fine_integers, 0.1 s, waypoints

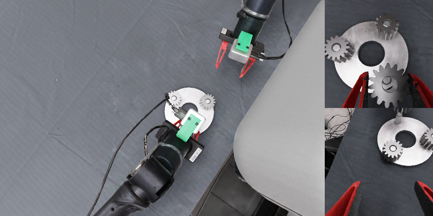R 209 -191 99, -12 68 -72, 98 17 -1, 57. L 216 -2 71, -4 -64 -77, -100 4 1, 42. Camera 221 111 784, 11 -17 -98, -84 -54 0
20888,-19137,9878,-15955,-18974,-6338,5682,21636,-180,7149,17756,-18475,6253,4211

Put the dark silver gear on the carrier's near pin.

20841,-19193,9870,-15989,-19107,-6409,5828,21623,-256,6950,17723,-18490,6352,3096
